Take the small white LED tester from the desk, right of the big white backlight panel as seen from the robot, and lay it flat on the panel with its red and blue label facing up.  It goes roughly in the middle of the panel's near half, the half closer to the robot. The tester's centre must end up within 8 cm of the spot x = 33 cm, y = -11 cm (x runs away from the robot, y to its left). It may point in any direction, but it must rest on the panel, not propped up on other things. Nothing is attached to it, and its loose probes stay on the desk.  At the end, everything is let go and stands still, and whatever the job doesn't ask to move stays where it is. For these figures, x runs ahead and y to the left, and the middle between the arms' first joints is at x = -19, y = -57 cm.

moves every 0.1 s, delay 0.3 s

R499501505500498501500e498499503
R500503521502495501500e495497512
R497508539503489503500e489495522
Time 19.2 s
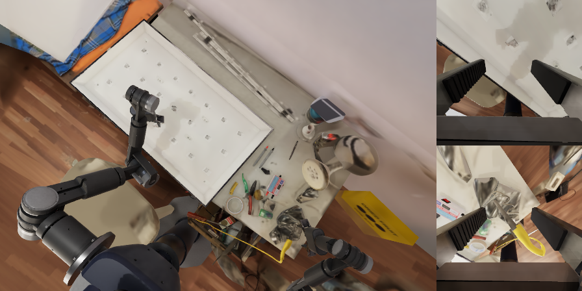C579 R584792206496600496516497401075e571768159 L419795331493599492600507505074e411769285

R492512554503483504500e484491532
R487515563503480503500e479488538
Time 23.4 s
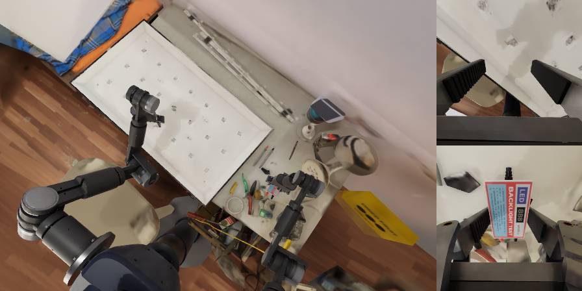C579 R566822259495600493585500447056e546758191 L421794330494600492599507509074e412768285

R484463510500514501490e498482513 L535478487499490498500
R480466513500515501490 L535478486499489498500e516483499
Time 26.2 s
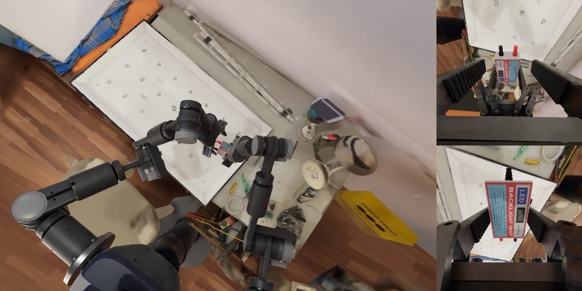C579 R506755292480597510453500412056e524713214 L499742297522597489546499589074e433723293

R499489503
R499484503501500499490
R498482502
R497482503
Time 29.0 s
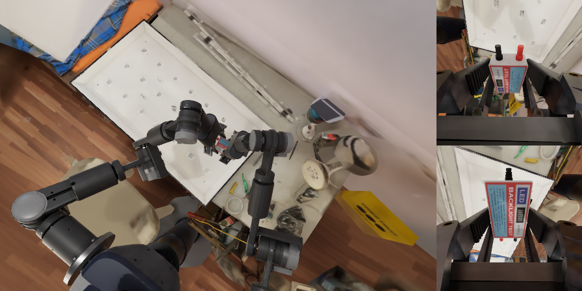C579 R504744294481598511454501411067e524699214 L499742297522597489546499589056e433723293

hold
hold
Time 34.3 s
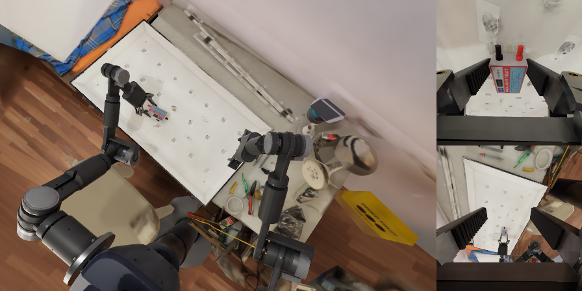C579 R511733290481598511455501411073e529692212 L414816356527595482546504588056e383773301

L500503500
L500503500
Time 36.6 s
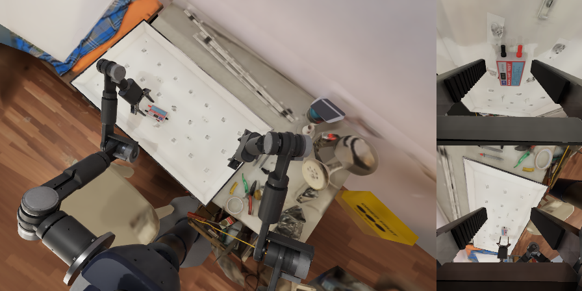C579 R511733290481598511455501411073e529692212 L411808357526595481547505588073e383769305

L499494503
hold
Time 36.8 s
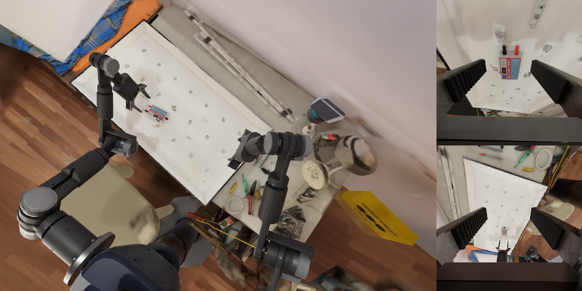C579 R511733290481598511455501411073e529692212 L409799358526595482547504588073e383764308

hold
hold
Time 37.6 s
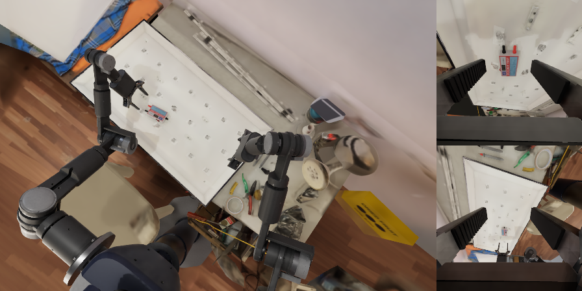C579 R511733290481598511455501411073e529692212 L408796360527595482547503588073e383762310

hold
hold
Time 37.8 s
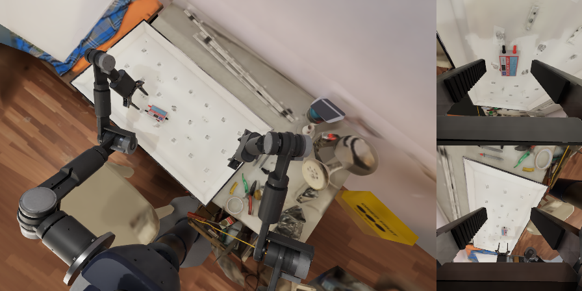C579 R511733290481598511455501411073e529692212 L408796360527595482547503588073e383762310

hold
hold
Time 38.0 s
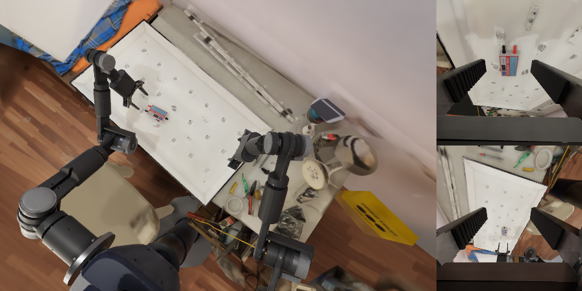C579 R511733290481598511455501411073e529692212 L408796360527595482547503588073e383762310

done
